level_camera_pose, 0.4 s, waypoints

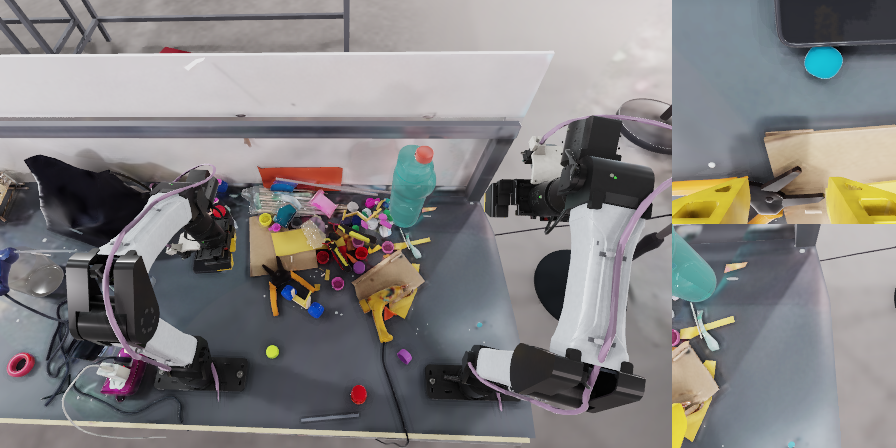R 335 590 377, 0 89 46, 100 2 -4, 94. L -271 809 379, 18 98 -4, -2 5 100, 35. Camera 892, -2 87 50, 100 2 0
R584648344500589546600502496094 L432702345518598496498505600035

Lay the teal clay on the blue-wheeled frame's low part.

L425706351526597500496501600034
